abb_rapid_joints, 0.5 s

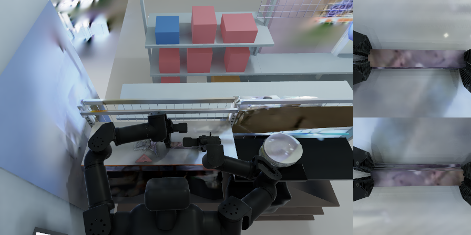R joints -60 -50 66 -134 31 75 82, 463 -165 18, 38 13 -92, 92 -2 38, 6. L joints -104 19 -98 -95 50 71 -48, 467 8 15, 1 -13 -99, -100 -1 -1, 4. Camera -103 -50 1154, 56 1 -83, 0 -100 -2
T_ROB_R: MoveAbsJ [-60.1,-50.4,66.2,-134.5,30.8,75.4,82.1], vmax, fine, tool0;
T_ROB_R: g_MoveTo 5.6;
T_ROB_L: MoveAbsJ [-104.3,18.7,-97.7,-95.0,50.0,70.9,-48.0], vmax, fine, tool0;
T_ROB_L: g_MoveTo 4.2;

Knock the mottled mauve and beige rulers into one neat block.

T_ROB_R: MoveAbsJ [-58.3,-52.0,60.9,-132.8,25.0,70.7,82.4], vmax, fine, tool0;
T_ROB_R: g_MoveTo 45.6;
T_ROB_L: MoveAbsJ [-104.3,21.9,-97.9,-97.1,50.1,68.7,-48.4], vmax, fine, tool0;
T_ROB_L: g_MoveTo 44.2;
